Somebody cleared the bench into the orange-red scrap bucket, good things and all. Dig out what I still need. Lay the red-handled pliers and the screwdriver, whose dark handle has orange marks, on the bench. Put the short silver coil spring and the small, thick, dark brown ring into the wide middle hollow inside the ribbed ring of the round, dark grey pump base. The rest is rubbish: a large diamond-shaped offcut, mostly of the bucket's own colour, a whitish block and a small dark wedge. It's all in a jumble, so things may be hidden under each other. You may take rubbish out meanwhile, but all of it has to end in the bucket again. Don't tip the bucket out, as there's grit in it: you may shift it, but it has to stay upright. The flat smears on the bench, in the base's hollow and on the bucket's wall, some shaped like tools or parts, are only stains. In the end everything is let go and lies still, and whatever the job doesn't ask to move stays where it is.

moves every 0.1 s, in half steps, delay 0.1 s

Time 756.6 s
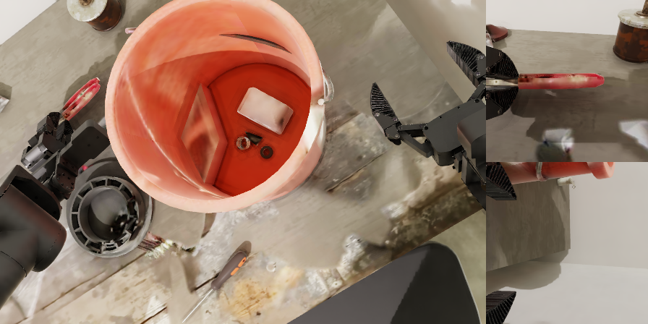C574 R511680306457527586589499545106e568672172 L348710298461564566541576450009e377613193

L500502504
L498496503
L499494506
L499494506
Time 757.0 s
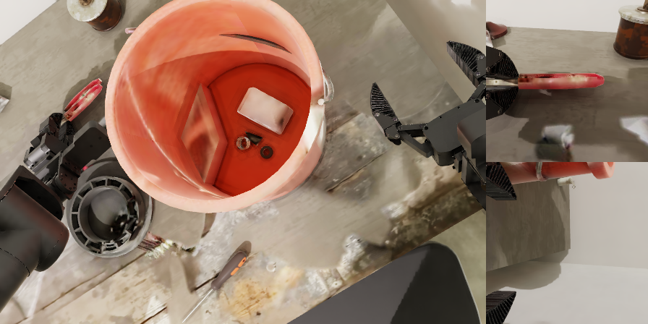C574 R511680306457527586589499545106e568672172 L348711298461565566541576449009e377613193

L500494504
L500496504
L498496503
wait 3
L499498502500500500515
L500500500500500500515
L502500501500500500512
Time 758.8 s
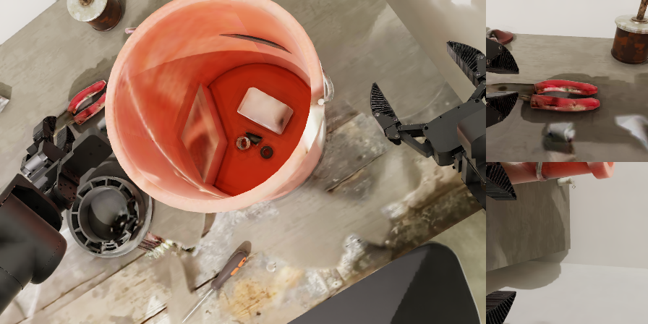C574 R511680306457527586589499545106e568672172 L351704293461565565541576449022e374608189

L553390496490504485500
L554392503487504483500
L554388510488504484500
L553390508488504484500
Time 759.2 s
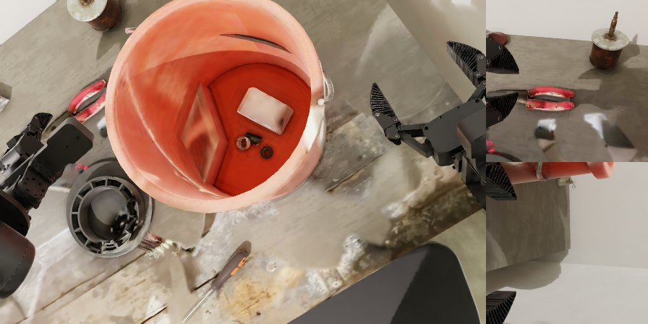C574 R511680306457527586589499545106e568672172 L363685291471575559547565440022e372595183

L560394507488504484500
L562394508488504484500
L568398507490506485500
L570400506490506485500
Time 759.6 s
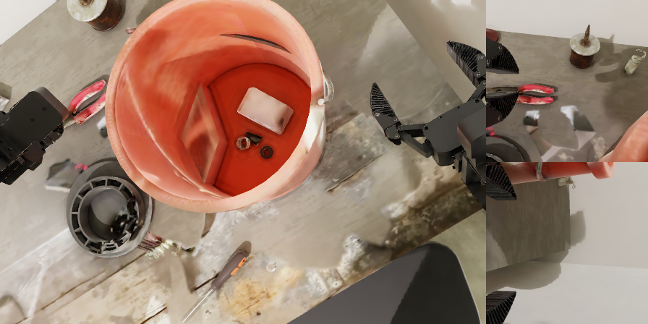C574 R511680306457527586589499545106e568672172 L375665291482584551553552433022e374584183

L579408504487506486500
L579410504488506489500
L573432501492506491500
L564452500495504493500
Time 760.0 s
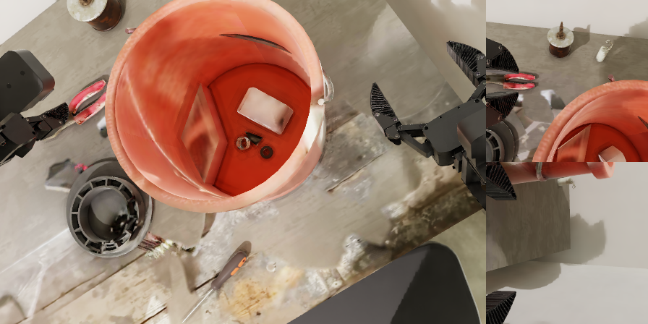C574 R511680306457527586589499545106e568672172 L392647291493590543554540426022e378574187

L561464494494504494500
L540474498
L546486496497504498514
L562496489494504499514
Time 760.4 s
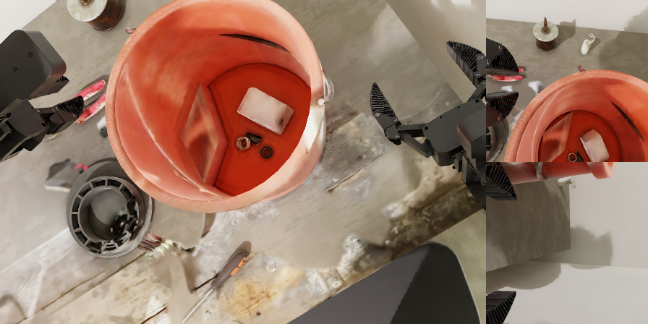C574 R511680306457527586589499545106e568672172 L403641290497591540554535423024e382570190

L575494490496508500511
L550498494498506499500
L545512494496504500500
L557526489491504499500
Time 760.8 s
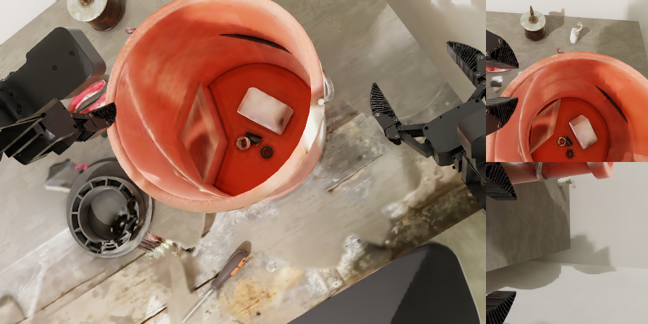C574 R511680306457527586589499545106e568672172 L414640288499592538551534421035e385568193

L570530487489506498500
L543520493494504499500
L535530495493504500500
L541546493488504500500
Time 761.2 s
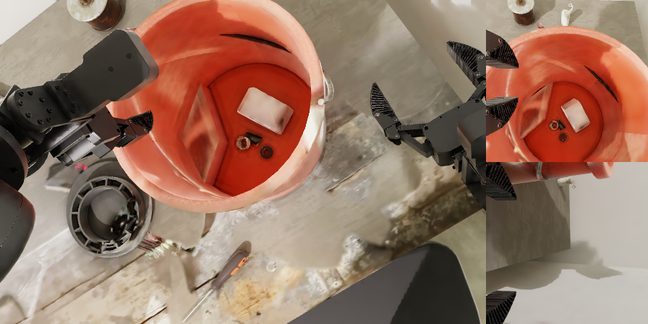C574 R511680306457527586589499545106e568672172 L425645286500594533548529417036e390568200

L552558491487504499500
L532538493491502499500
L525542493489502498500
L526556494487502499500
